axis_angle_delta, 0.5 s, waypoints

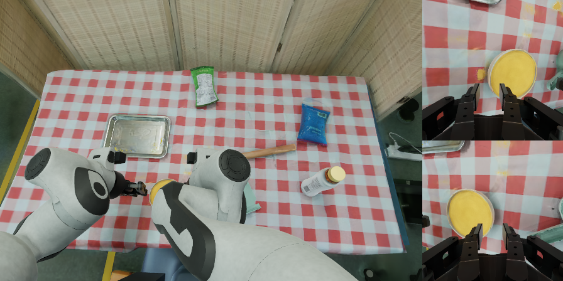R 361 44 117, -1 35 -94, 3 -94 -35, 29. L 356 204 113, 0 -34 -94, 4 -94 34, 29. Camera 231 -25 878, 37 1 -93, 4 -100 1

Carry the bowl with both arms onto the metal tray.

right position: 0.2 2.0 -5.6; rotation: -0.78 0.46 0.41 0.1; gripper: 2.1
left position: 0.3 -1.9 -5.5; rotation: 0.05 -1.00 0.02 0.6; gripper: 2.2
